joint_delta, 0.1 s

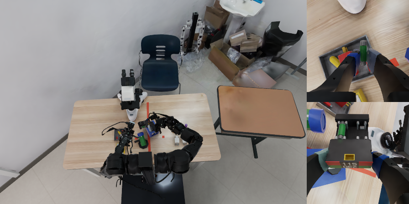R joints 50 34 -68 79 -14 33 24, 342 3 174, 24 75 -61, 72 28 63, 54. L joints -5 -26 27 96 -10 9 46, 330 150 102, 66 -3 -75, -32 -91 -25, 9. Camera -182 -38 1380, 51 0 -86, -4 -100 -2

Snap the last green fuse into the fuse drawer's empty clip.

R500500500500500500500459 L520452511543504453451491
